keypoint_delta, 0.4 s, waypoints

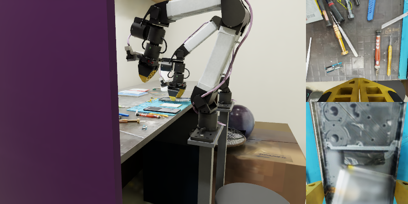R 125 221 1202, -10 99 4, 43 1 90, 76. L -31 84 845, -27 95 12, 42 0 91, 0. Camera 250, 0 20 98, 100 1 0

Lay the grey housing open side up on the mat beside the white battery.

R503508498497500516488499496 L500500500
